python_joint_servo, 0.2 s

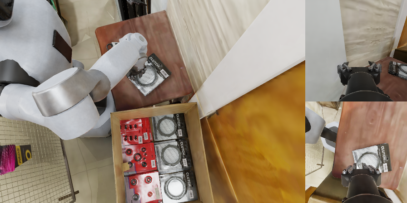R joints -111 -79 74 111 63 -30 -45, 357 -37 56, -1 -1 -100, 88 47 -1, 23. L joints 101 -61 -72 -134 -41 34 21, 418 331 154, 92 -26 -30, -27 -96 1, 90. Camera 422 -354 976, 0 22 -98, 100 -2 0
right.servo_j([-1.931, -1.375, 1.290, 1.929, 1.106, -0.526, -0.789])
right.gripper.move(0.023)
left.servo_j([1.756, -1.063, -1.255, -2.347, -0.709, 0.597, 0.360])
left.gripper.move(0.090)

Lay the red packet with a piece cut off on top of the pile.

right.servo_j([-1.821, -1.274, 1.274, 1.966, 1.104, -0.501, -0.881])
right.gripper.move(0.024)
